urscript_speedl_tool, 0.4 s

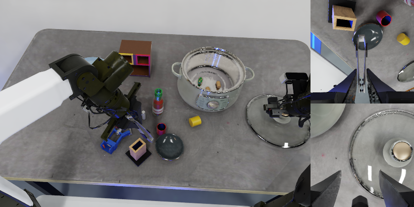R 395 589 398, -6 90 43, 100 5 4, 50. L -41 523 306, 44 90 0, 48 -23 84, 10. Camera 726, 1 81 58, 100 -1 0

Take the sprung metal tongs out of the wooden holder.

speedl(in_tool([-0.009, -0.079, -0.032, 0.43, 0.07, -0.55]), a=5) # right
rq_move(114) # right
speedl(in_tool([-0.013, 0.020, 0.012, -0.31, -0.33, -0.23]), a=5) # left
rq_move(255) # left
